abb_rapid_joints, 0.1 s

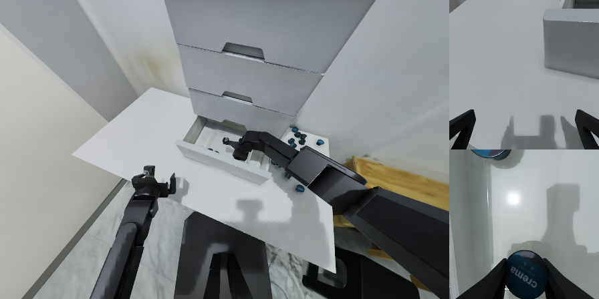R joints -33 17 55 -66 -29 32 63, 533 -62 55, 7 20 -98, 94 -34 -1, 34. L joints -30 -8 5 112 1 0 -26, 393 275 141, 84 9 -54, 1 -99 -15, 99. Torso joints 20. Base. Camera 214 24 655, 51 -3 -86, 0 -100 3
T_ROB_R: MoveAbsJ [-33.0,16.6,54.6,-65.7,-29.1,31.9,62.7], vmax, fine, tool0;
T_ROB_R: g_MoveTo 34.5;
T_ROB_L: MoveAbsJ [-29.5,-8.3,5.0,111.8,1.1,0.2,-25.7], vmax, fine, tool0;
T_ROB_L: g_MoveTo 99.2;
Set_torso [20.0];
Set_base [0.0,0.0,0.0];

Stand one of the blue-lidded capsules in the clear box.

T_ROB_R: MoveAbsJ [-33.0,17.1,54.2,-63.9,-30.9,37.7,54.3], vmax, fine, tool0;
T_ROB_R: g_MoveTo 30.1;
